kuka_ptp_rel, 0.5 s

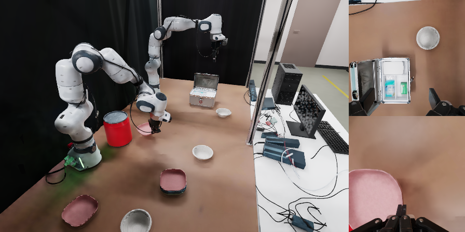R joints 12 8 26 -143 26 140 -39, 301 -203 94, -29 20 -94, 78 -52 -35, 2. L joints 2 8 -11 -83 4 96 -6, 620 462 466, 8 3 -100, -4 -100 -3, 87. Camera 782 -1179 875, -27 82 -51, 95 31 0

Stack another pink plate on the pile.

R: PTP_REL {A1 -2.21, A2 -0.49, A3 -1.58, A4 0.26, A5 -0.76, A6 -1.65, A7 -1.47}
R: GRIP(0.0)
